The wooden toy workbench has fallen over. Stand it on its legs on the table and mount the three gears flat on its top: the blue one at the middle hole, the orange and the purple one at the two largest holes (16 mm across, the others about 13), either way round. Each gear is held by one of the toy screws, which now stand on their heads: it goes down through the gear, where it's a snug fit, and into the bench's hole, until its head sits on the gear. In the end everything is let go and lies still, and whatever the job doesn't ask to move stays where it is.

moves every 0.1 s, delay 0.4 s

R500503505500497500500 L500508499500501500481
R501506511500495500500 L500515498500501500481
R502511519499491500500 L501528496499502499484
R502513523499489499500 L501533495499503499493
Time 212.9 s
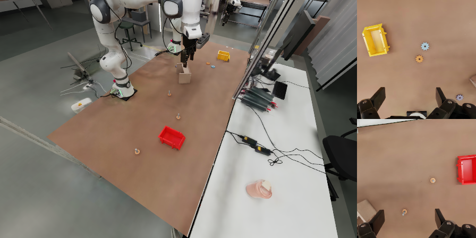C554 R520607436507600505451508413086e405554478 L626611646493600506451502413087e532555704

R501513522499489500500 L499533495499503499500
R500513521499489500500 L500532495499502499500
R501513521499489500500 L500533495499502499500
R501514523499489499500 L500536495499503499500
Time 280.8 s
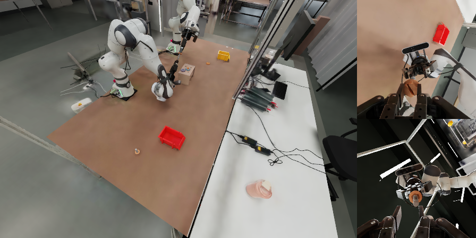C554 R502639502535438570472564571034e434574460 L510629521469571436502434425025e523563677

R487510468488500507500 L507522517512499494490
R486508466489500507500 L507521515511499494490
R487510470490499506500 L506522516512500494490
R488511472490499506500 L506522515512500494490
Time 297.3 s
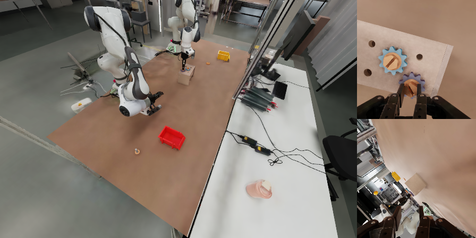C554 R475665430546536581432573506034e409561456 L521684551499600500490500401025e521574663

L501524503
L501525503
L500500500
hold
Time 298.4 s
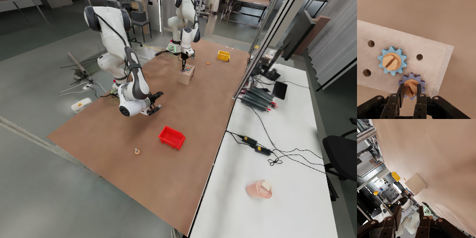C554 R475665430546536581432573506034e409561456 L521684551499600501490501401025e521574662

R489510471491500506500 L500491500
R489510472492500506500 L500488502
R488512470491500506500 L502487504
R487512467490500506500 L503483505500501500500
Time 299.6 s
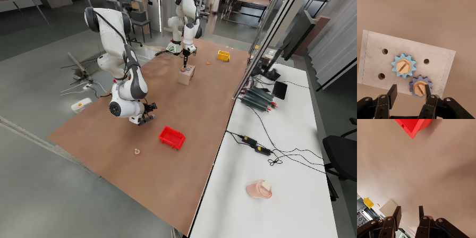C554 R463676398535571561418555484034e410562453 L528677557500600501484501401060e521569668

R492508479494500505500 L515496518499505500500
R493508479494500505500 L512500517499505500500
R489510473492501505500 L516502522499506500500
R487511467490501506500 L525501529499506500500
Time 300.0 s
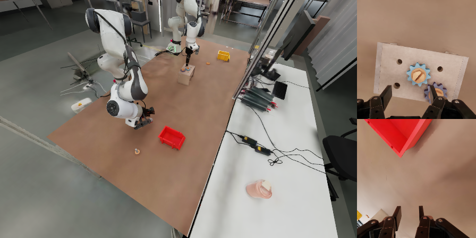C554 R459679388531580552414547478034e411564452 L536677565499600501478501403068e522565674

R492507480494500504500 L516499519499504500500
R493508480493499505500 L512502517500504500500
R490510473491500506500 L516506520500506500500
R487512467490501507500 L525508528499506500500
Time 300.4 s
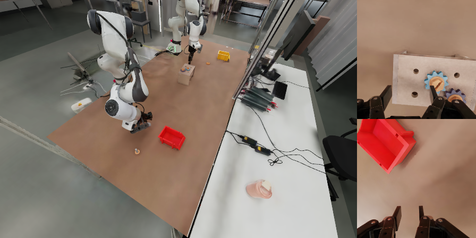C554 R455683377526587542411538475034e413565451 L543677574499600501470500405068e523562680

R491508479494500505500 L516504518499504500500
R492507479494500505500 L512504516500504500500
R490508473492500506500 L516506519500506500500
R487511467490500507500 L525509528499507500500
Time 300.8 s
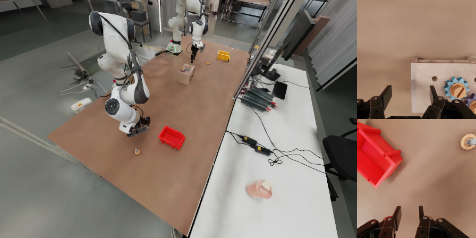C554 R451686366519593531409528471034e415567450 L551680582499600501463500407068e523559684

R492509479494500505500 L516506519499504500500
R493508480494500504500 L512506517499504500500
R490508474492501505500 L516507519500506499500
R486512467490501507500 L525509527500506499500
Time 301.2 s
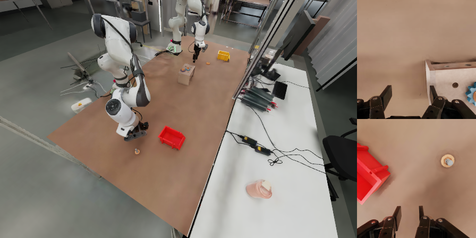C554 R447690355512597520407518468034e418569448 L559683591499600501455500411068e524558688

R492509479494500505500 L516506518499504499500
R495508485495500503500 L514505516499505500500
R495508486495500503500 L517507521500506500500
R492512483495500504500 L525509527500506500500
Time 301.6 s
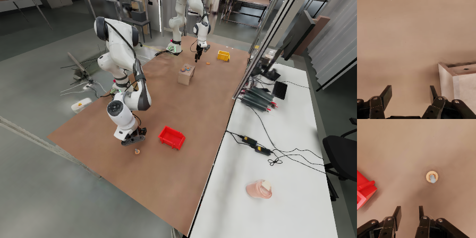C554 R443693345505599509406508468034e420572446 L566686599499600501449500414068e525557691

R496511489497500503500 L516506517499504500500
R498506493 L512505516499504500500
R499503498 L517506520500506499500
R499505498 L524509527500507499500
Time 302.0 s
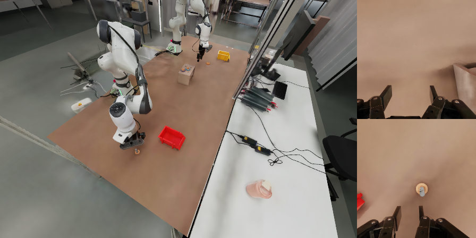C554 R440697339501600502406502467034e423575444 L574689608499600501442500418068e526556693

R501505498 L516507517499504499500
R501504498 L513506515499504500500
R501502499 L517508519500506500500
L525510527500506500500
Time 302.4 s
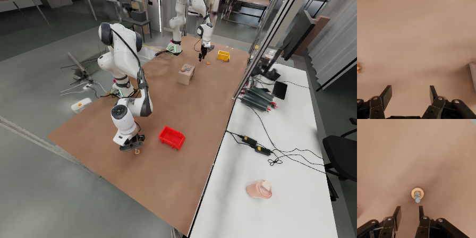C554 R440698337500600501405500468034e424577443 L582693616500600501436500423068e528556695

L517507517499504500500
L513506515499505500500
L516507519500506500500
L525510527500506499500
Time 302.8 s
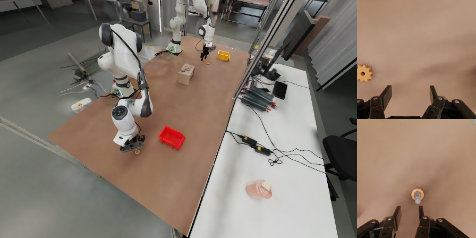C554 R440699337500600501405500468034e425578442 L590696625500600500430500428068e531556697

L517508517500505499500
L514506514499505500500
L517507519499506500500
L524510526499506500500
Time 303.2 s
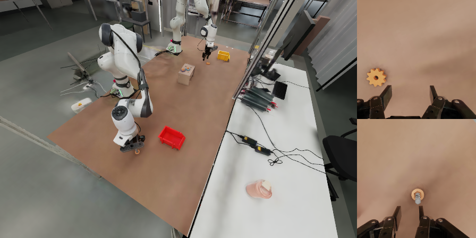C554 R440700337500600501405500467034e425578442 L597699634500600500425500434068e534557698

L516508517500504500500
L510506509500503499500
L511505509500504499500
L512508513500503500500
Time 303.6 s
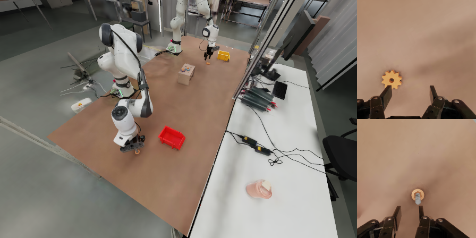C554 R440700337500600501405500467034e425578442 L605703643500600499420499440068e537558699

L510507510500502500500
L507504505500502500500
L505503504
L504504504500501500500
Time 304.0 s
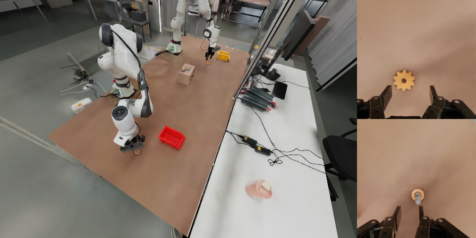C554 R440700337500600501405500467034e425578442 L609706647500600500417499444068e541560700

L503505503
L503505502500501499500
L504506502
L503504502
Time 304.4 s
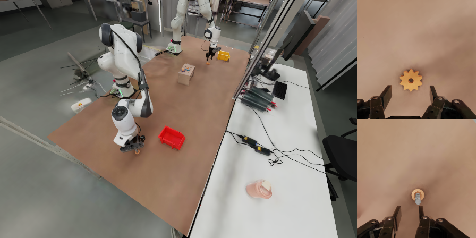C554 R440700337500600501405500467034e425578442 L612708649499600500416499445068e543561700

hold
hold
hold
hold
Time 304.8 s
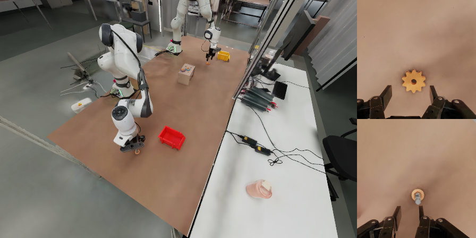C554 R440700337500600501405500467034e425578442 L613710650500600500416500446068e545562700

R496500497 L498503499499501500500
R493501494 L497508499
R492507493499500501500 L496515499
R494512495 L497519498
R498518498 L499518499
R499517499 L501515500
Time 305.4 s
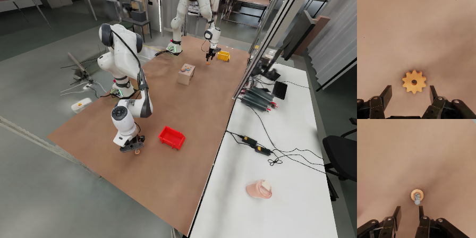C554 R438700336500600501405500468034e425579441 L612711650500600499415500447068e546563700

R500511499 L502508500
R501507499 L501505499
R501507500 L500503499
R500509499 L501504500
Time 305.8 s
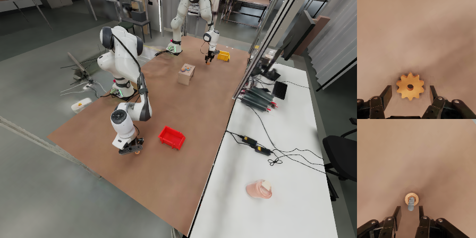C554 R437706335499600500405499467034e425581439 L611718650500600499415499447068e549566698

R500508499 L501504500
R501505499 L501503499
R500505500 L500502499500500500460
R500506500 L501501500500500500460
